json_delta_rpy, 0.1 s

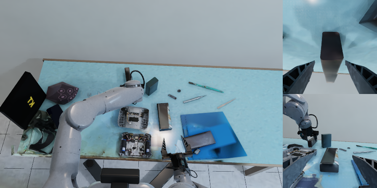R 303 -212 106, 98 17 -7, 17 -98 0, 82. L 631 13 44, 60 10 -79, -17 98 0, 60. Camera -42 -47 1185, 48 -1 -88, 3 -100 2

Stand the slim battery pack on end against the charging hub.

{"right": {"grip": 1.00}, "left": {"position": {"x": 1.9, "y": 0.5, "z": -2.6}, "grip": 0.72}}
